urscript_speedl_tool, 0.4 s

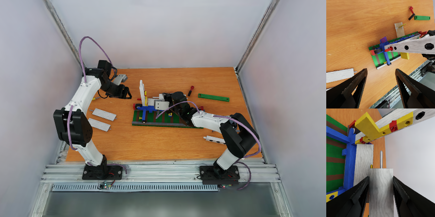R 6 785 547, -50 42 76, 3 -86 50, 45. L -206 750 535, 45 87 18, 86 -37 -36, 60. Camera 944, 0 85 52, 100 0 0

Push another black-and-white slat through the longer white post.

speedl(in_tool([0.027, -0.011, 0.031, 0.01, -0.06, 0.02]), a=5) # right
rq_move(161) # right
speedl(in_tool([0.000, 0.000, 0.000, 0.00, 0.00, 0.00]), a=5) # left
rq_move(89) # left
